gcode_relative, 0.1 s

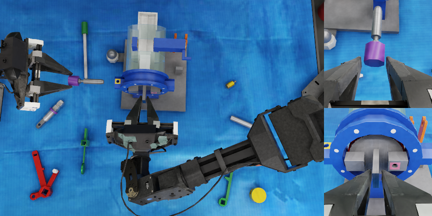R -2 23 108, 96 -1 -28, -1 -100 0, 7. L 43 198 108, 2 -85 -52, -100 -3 0, 22. Camera -168 -2 809, 21 -2 -98, 1 -100 2

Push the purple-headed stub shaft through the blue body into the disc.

T1 G91 G1 X2.0 Y-0.1 Z0.4 A0.0 B0.0 C0.0 S0.0
T2 G91 G1 X0.0 Y0.0 Z0.0 A0.0 B0.0 C0.0 S0.0
